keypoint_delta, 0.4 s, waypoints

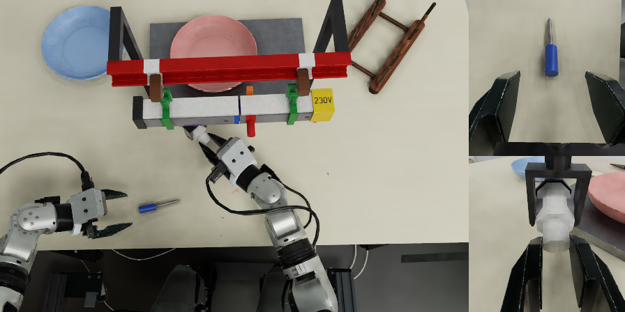R -53 763 253, -71 18 68, 69 -1 72, 20. L -213 785 122, 79 57 20, 25 0 -97, 53. Camera 830, 0 96 28, 100 0 0

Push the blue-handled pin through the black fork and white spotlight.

R500497500513498514486499486 L538533507501501500497501508
